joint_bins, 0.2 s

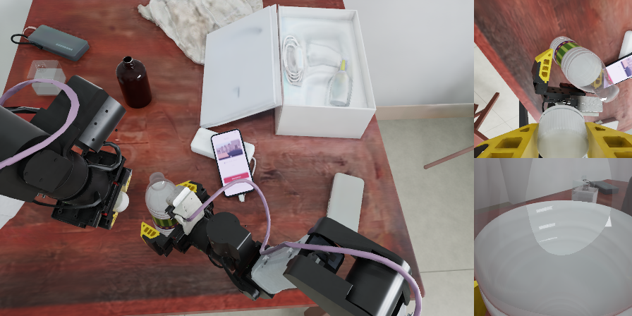R joints 53 122 49 64 -1 0, 313 111 104, 58 80 -15, 81 -59 0, 94. L joints -32 87 104 -91 0 -104, 245 155 293, 22 -15 -96, 92 -30 26, 32. Camera -2 -5 830, 51 -4 -86, -2 -100 4

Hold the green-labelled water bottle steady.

128 128 128 128 128 128 255 128 128 128 128 128 128 53
